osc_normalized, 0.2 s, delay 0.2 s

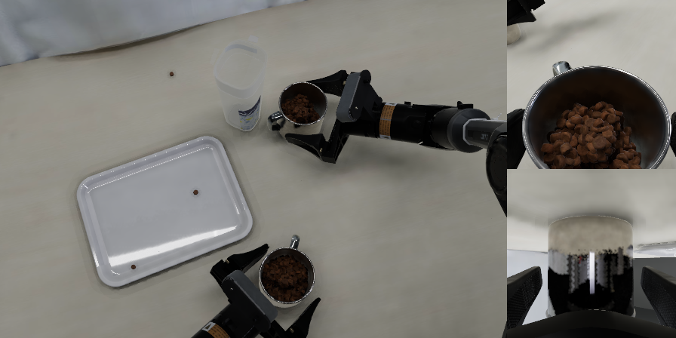R 473 -205 53, 53 75 -40, -82 58 0, 100. L 212 -99 56, 45 -80 -40, -87 -49 0, 100. Camera 131 -25 773, 34 -9 -94, -25 -97 0

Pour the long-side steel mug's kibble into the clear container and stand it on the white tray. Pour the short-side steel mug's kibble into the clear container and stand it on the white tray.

[0.000, 0.000, 0.000, -0.002, -0.002, 0.002, -0.10, -0.005, 0.002, -0.001, -0.007, 0.002, 0.006, -0.10]
